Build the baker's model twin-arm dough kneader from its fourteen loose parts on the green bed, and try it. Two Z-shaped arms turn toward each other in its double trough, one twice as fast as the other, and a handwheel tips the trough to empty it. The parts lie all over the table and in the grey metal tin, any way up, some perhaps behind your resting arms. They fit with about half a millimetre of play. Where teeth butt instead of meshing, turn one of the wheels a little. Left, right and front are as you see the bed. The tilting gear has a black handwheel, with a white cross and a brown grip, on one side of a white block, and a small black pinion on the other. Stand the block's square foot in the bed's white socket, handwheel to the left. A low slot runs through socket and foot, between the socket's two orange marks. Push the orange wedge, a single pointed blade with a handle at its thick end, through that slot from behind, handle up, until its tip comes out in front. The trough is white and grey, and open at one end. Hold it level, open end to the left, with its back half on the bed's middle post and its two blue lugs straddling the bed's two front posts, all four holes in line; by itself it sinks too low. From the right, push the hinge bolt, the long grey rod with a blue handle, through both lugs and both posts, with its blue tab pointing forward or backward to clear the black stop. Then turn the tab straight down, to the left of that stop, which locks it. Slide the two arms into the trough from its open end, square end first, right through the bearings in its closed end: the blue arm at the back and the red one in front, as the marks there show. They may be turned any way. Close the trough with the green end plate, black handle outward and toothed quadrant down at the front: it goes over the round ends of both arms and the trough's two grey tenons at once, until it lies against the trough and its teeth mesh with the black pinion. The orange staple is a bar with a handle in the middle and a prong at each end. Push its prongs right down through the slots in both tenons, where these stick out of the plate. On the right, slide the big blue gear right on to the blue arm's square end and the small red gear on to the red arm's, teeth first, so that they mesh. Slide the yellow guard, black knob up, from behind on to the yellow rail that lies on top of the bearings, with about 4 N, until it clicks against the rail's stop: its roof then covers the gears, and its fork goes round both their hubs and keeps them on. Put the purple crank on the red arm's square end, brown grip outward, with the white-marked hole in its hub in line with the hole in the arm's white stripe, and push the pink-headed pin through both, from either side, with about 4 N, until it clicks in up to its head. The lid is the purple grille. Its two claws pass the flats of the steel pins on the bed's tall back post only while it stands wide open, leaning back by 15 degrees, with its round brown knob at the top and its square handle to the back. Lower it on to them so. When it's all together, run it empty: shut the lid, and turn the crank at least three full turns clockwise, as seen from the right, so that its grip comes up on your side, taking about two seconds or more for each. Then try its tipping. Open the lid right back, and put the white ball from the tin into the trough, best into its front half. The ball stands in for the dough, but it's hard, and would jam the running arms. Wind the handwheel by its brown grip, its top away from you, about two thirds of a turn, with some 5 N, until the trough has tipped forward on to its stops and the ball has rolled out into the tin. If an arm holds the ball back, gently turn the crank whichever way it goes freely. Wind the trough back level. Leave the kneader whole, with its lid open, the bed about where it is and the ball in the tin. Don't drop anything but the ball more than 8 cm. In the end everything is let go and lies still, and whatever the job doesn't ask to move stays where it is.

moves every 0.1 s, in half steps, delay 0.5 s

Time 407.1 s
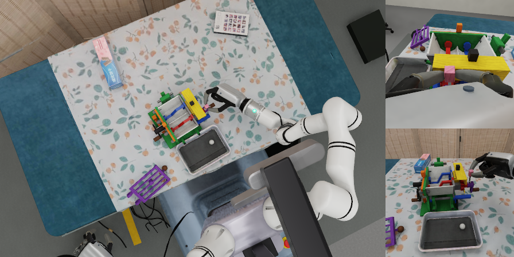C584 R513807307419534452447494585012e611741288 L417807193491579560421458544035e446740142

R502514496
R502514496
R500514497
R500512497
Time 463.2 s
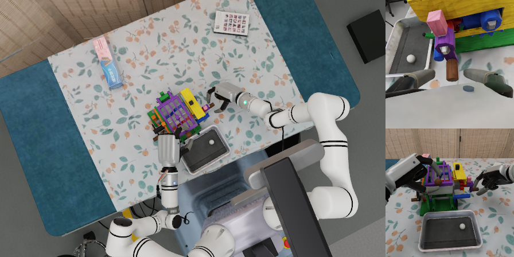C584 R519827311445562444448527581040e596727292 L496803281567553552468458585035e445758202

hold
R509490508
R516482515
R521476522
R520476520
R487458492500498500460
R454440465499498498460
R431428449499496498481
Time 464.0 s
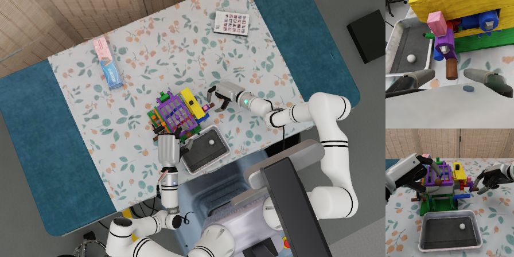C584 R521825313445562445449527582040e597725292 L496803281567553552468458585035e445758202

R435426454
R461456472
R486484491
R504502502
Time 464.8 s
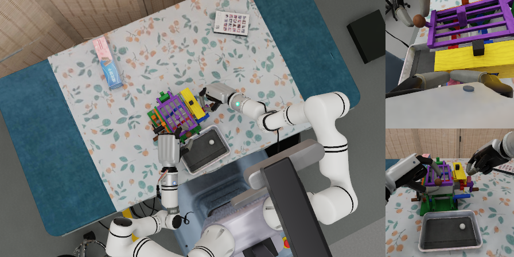C584 R510808306446562444448528581000e587708289 L496803281567553552468458585035e445758202

R500512497
R499510498
R499510498
R500508500
R500508500
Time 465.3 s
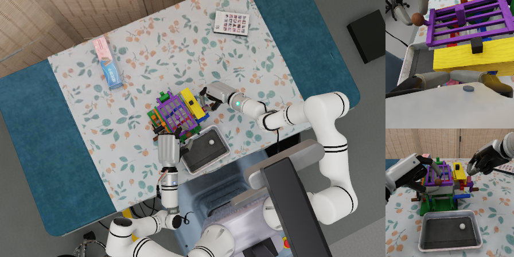C584 R511809306446562444448528581000e586709290 L496803281567553552468458585035e445758202

R500510500
R500510497
R500506497
R499506496
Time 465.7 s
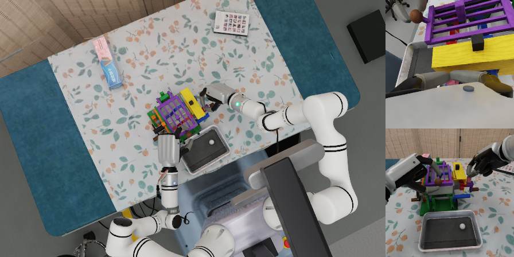C584 R511810306446562444448528581000e586710290 L496803281567553552468458585035e445758202

R499506496
R501504494
R500500500
hold
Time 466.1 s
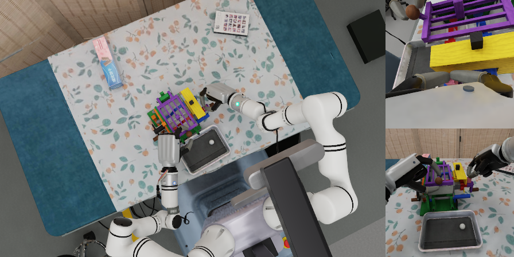C584 R511811306446563444448527581000e586711290 L496803281567553552468458585035e445758202

hold
hold
hold
L498502501
L497506502
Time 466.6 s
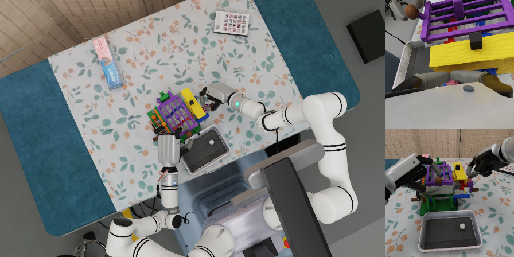C584 R510811307446563444448527581000e586711290 L496803281567553552468458585035e445758202

L498504501
hold
L503502500500500500469
L503502500500500500469
L503500500500500500489
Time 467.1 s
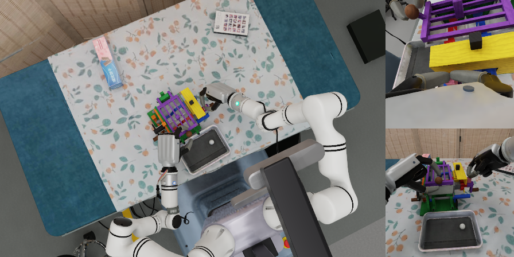C584 R510811307446563444448527581000e586711290 L496803281567553552468458585036e445758202

L503500500500500500490
L502500499500500500490
L502500499500500500490
hold
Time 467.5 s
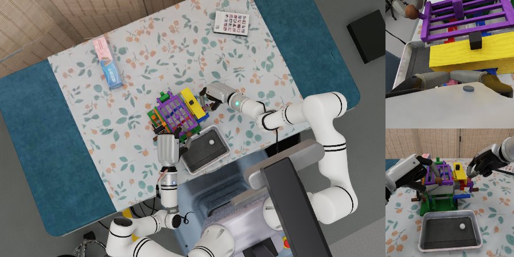C584 R510811307446562444448527581000e586711290 L496803281567553552467458584022e445758202

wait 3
L498470507494500495490
L492440513487500490490
L487426522484502489490
L485428526483502490490
L480432533483502490490
L478434537484500489490
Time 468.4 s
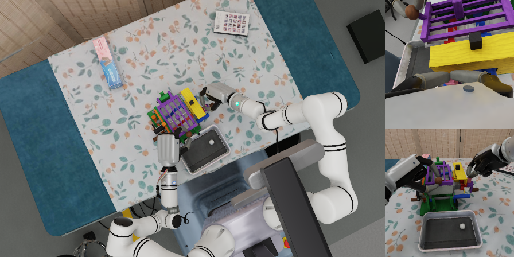C584 R510811307446562444448528581000e586711290 L496802281567553552466460585022e444755203

L474438542484500489490
L472442546484500489490
L469448551484500492490
L465452554483500490490
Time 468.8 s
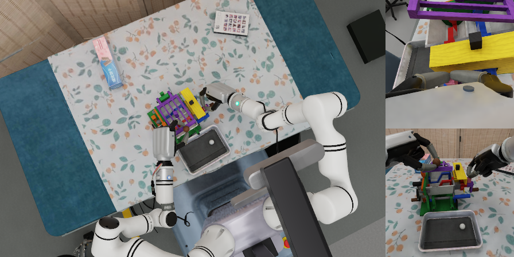C584 R510811307446562444448528581000e586711290 L493788286572553545464473589022e438738205

L462458556484502492490
L462464559484502492490
L478480537489500496490
L478486537489500496490
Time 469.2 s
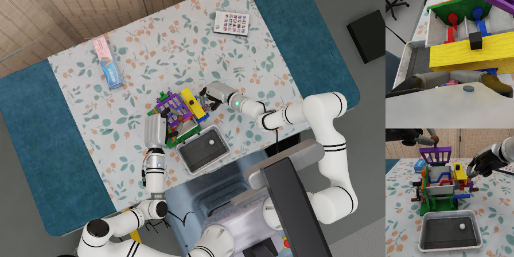C584 R510811307446562444448528581000e586711290 L487777295576552539462487592022e437718207

L467482550487500492490
L475488536489500496490
L476494538489500496490
L465494554486500491490
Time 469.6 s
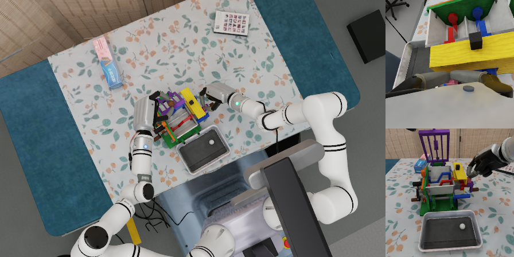C584 R510811307446562444448528581000e586711290 L481770305580551533462499593022e439705207

L476496538490502493490
L481502532491502494490
L476504538490500493490
L477504540490500493490
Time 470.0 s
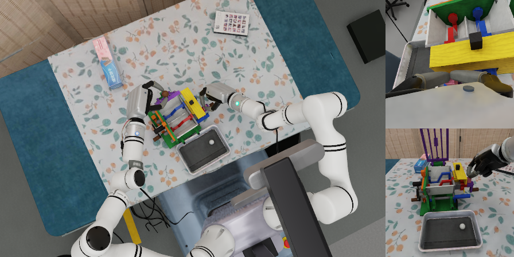C584 R510811307446562444448528581000e586711290 L476768313582549530462507592022e441703208

L488502521494500495490
L492502516495500496490
L490504520495500496490
L488506521
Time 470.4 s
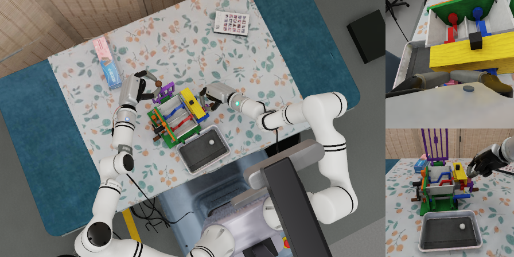C584 R510811307446562444448528581000e586711290 L469768322585547525463518591022e441707211

L492504516495500496490
L494502512495500496490
L494502512
L494502512498500497490
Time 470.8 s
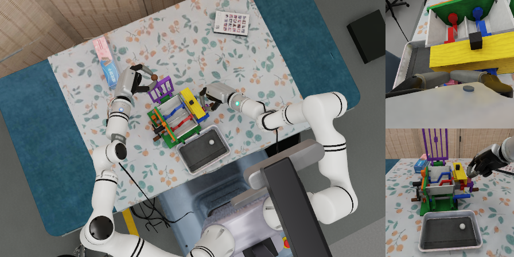C584 R510811307446562444448528581000e586711290 L467769326586546523464522591022e442712214

L494502512
L497502510498500497490
L499500506
hold
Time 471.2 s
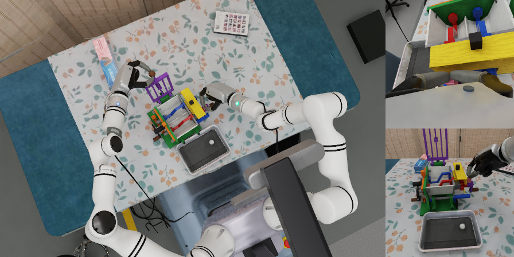C584 R510811307446562444448528581000e586711290 L465770328586545522464524590022e443715217

L503496500
L503496500
hold
hold
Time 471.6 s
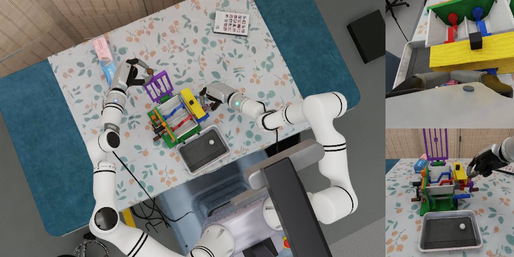C584 R510811307446562444448528581000e586711290 L464771330587545522464526590022e443717218

L500498500500500500523
L500498500500500500523
L501498502500500500513
L496498501500500500505
L496498501
hold
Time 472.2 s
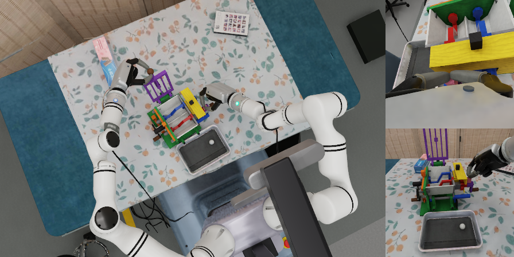C584 R510811307446562444448528581000e586711290 L464771330587544521464527590022e444717219

hold
hold
hold
hold
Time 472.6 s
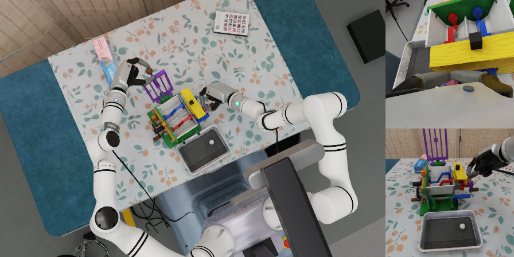C584 R510811307446562444448528581000e586711290 L465770330587544521465527590034e444717219

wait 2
R500484497 L486494498
R501470494 L472488493
R510464490511490494537 L464482492
R520468490522478489537 L468482491
R528462484530466483525 L446494465499498506495
R531454482536458481506 L424508439497496510495
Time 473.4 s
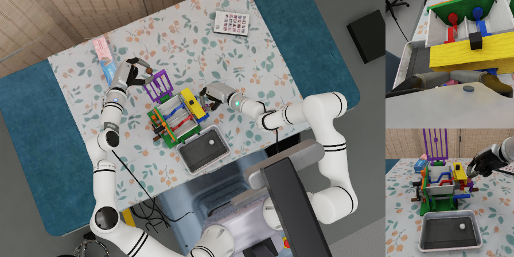C584 R511811306446562443448528581000e586709290 L464770330587544520465527590034e443717218

R534448475540450480500 L429544416492494513500
R536446471544446479500 L452568406492494516500
R529476466548444481500 L482596403490496517500
R522506463549442485500 L491600412493494518500
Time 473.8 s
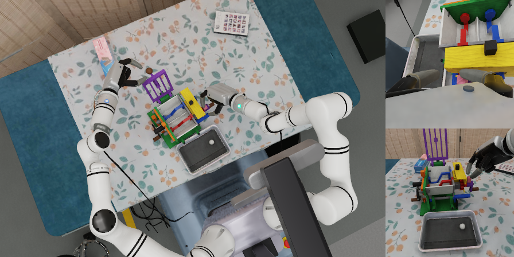C584 R515805303460573445438523575029e587701287 L457768326587545520465527590034e441718214

R515532454547442489500 L502602413493494518500
R509540448547442492500 L499602413492494519500
R498574441546446498500 L502604416492494519500
R491604439545448503500 L508604421493496518500
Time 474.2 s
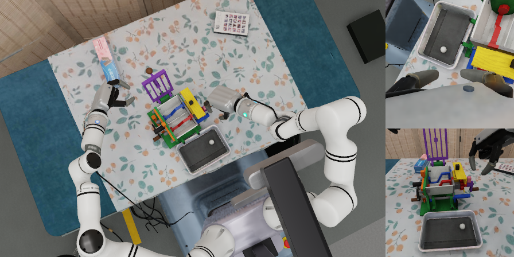C584 R522797297491592463416514553029e587692283 L447781309581555521459528587034e435715203

R488620434539454505500 L526610435494496515500
R483618438537458509500 L537614447494496512500
R481600444531466512500 L549610463496496508500
R484584449526472511500 L551602474498496507500
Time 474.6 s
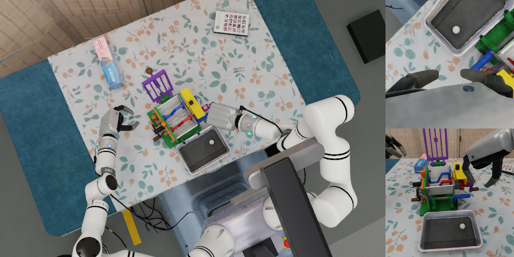C584 R523806288507600500402507517029e581704285 L448802291573566520453527584034e434715199

R490542473515486506500 L532558486e516548528
R496514488 L509518496e508512514
R495496504 L495496506
R498498504 L497498502
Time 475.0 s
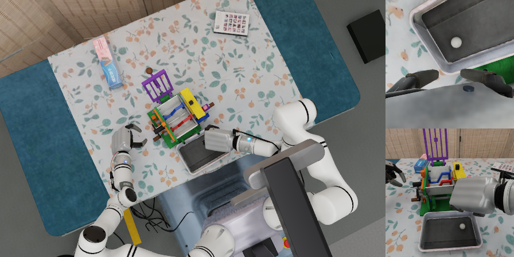C584 R520831275496595531401501485029e573735287 L456827279565573518448526582034e436724204

R498496504
R498496504
R497498502
hold
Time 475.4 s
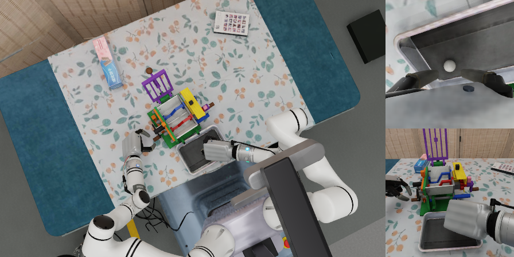C584 R520835273494594534402501481030e572745284 L459832278565574518447526581034e437731208

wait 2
R499512506
R498524511
R500528507
R503518500
R502514499
R502516499
R503518500
R502518499
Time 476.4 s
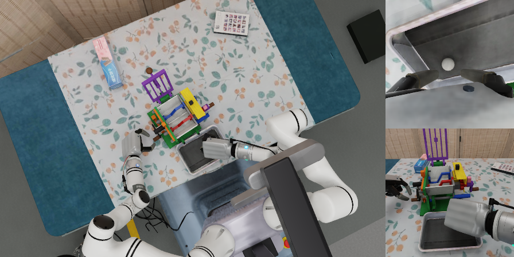C584 R519837275493593535402500481030e572746284 L458832278565574519447526581034e437731208

R502518499
R502516499
R503510498
R503506498
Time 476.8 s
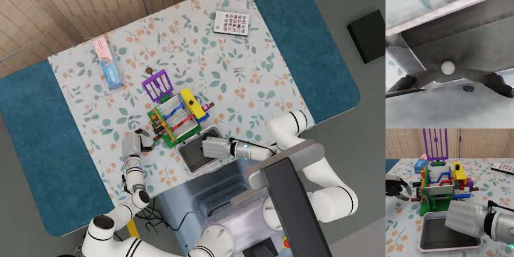C584 R519840276493593535402500481030e573749283 L458832278565574519447526581034e437731208

R502504496497500500467
R502504496499500498467
R502504496499500498487
R502502496500500500487
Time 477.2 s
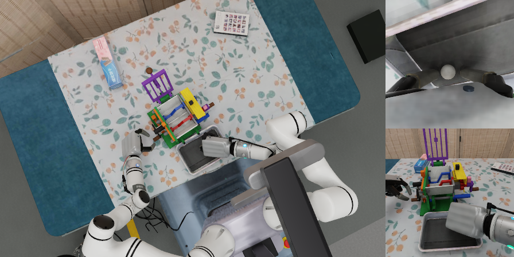C584 R518842277493593535402500481030e573750283 L458832278565574519447526581034e437731208

R502502496500500500487
R500502497
hold
hold
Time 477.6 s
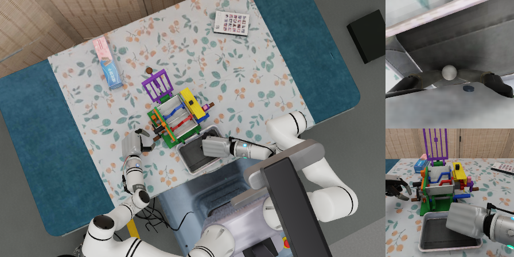C584 R519842277494594535402500481017e573750283 L458832278565574519447526581034e437731208

hold
R500484497
R502466499
R498452504
R496450511
R484426515502496496490
R471402524504492492490
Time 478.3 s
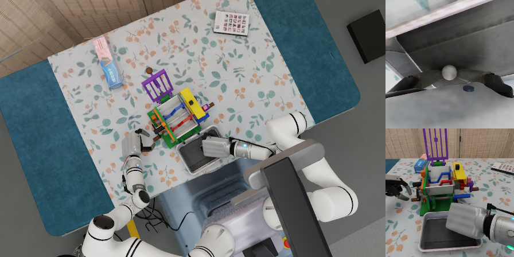C584 R519841275494594534402501481017e573748283 L458832278565574519447526581034e437731208

R452386536507488490490
R447390540508486484490
R439396546511482482490
R436406548513480480490
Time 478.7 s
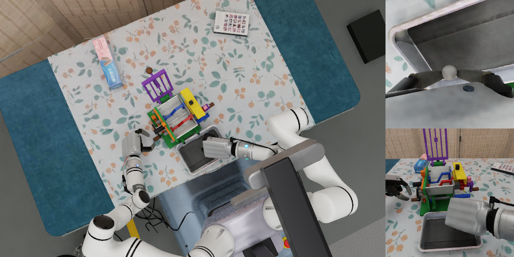C584 R519833275496594533402503480017e571737285 L458832278565574519447526581034e437731208

R435424549514478479490
R432436549514478479490
R447502540512482483490
R460558533513486488490
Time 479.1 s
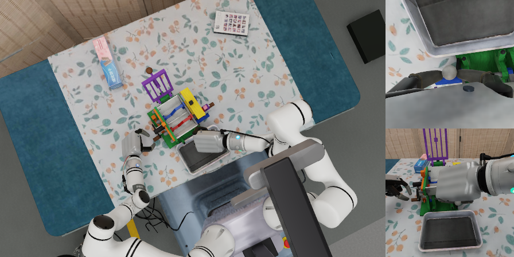C584 R510812282503593536405514471017e565711282 L458832278565574519447526581034e437731208

R486562508503494490490
R494520499
R493496500
R496496501
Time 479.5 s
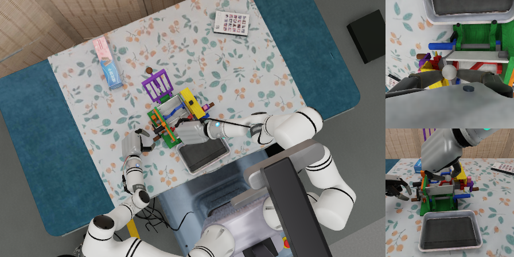C584 R497802291510590543413529461017e563696276 L458832278565574519447526581034e437731208

R496496501
R496496501
R496496501
hold
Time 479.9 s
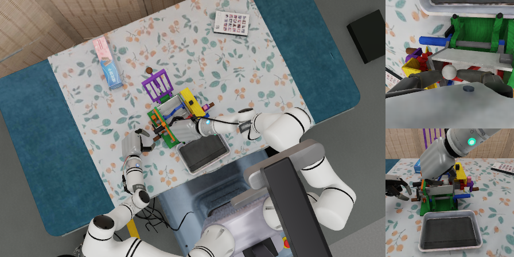C584 R496811292514588545415534459017e559701276 L458832278565574519447526581034e437731208

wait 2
R500498500500500500532
R500500500500500500532
R500500500500500500522
R500500500500500500507
R500500500500500500505
hold
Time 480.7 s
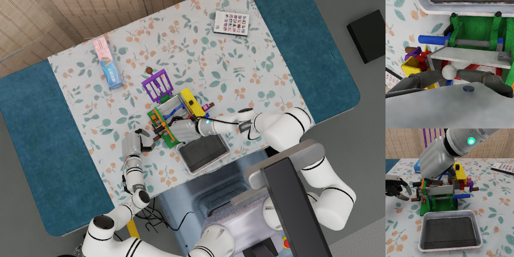C584 R496810292513589545415533459018e559701276 L458832278565574519447526581034e437731208

hold
hold
hold
hold
